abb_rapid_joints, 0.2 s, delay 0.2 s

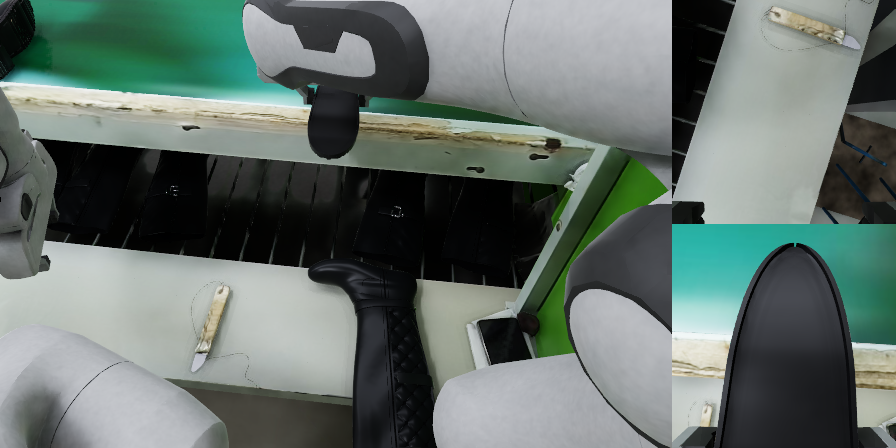R joints 8 -22 20 -134 3 122 73, 415 -3 397, 17 -1 -99, -5 -100 0, 60. L joints -27 -51 63 -158 51 117 119, 296 411 236, 0 0 -100, -98 -18 0, 75. Camera -182 11 841, 64 -2 -77, -1 -100 2
T_ROB_R: MoveAbsJ [7.5,-22.3,19.8,-134.3,3.2,121.9,73.0], vmax, fine, tool0;
T_ROB_R: g_MoveTo 60.3;
T_ROB_L: MoveAbsJ [-27.1,-50.6,62.8,-157.7,50.9,117.2,119.4], vmax, fine, tool0;
T_ROB_L: g_MoveTo 74.5;

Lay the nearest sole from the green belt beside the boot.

T_ROB_R: MoveAbsJ [10.2,-28.2,22.5,-140.1,5.8,121.8,77.3], vmax, fine, tool0;
T_ROB_R: g_MoveTo 54.8;
